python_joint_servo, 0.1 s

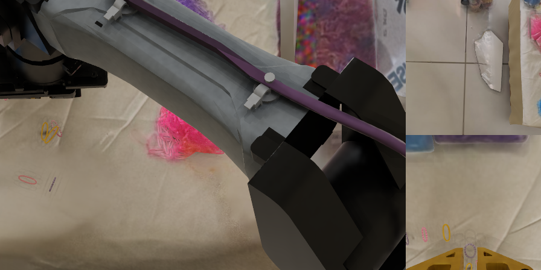R joints 49 135 115 -68 0 46, 301 41 33, 2 1 -100, 7 -100 -1, 5. L joints 12 76 98 -84 5 12, 270 352 306, 48 1 -88, -1 -100 -2, 93. Camera 54 2 790, 25 -13 -96, -1 -99 13
right.servo_j([0.861, 2.354, 1.999, -1.190, 0.005, 0.796])
right.gripper.move(0.005)
left.servo_j([0.211, 1.325, 1.712, -1.466, 0.094, 0.203])
left.gripper.move(0.093)

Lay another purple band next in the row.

right.servo_j([0.862, 2.370, 2.012, -1.191, 0.001, 0.822])
right.gripper.move(0.000)
